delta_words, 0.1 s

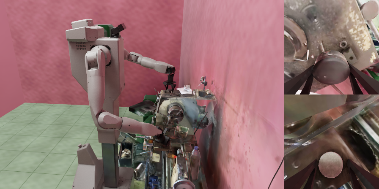R 192 986 1522, 39 79 48, 77 1 -64, 60. L 287 716 2104, -2 100 0, -77 -2 64, 65. Base. Head 5 60. Camera 1024, 0 34 94, 100 0 0

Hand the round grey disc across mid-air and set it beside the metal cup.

R right 0 open 1 L right 2 up 27 tipaway 0 close 41 B500500500 E500501
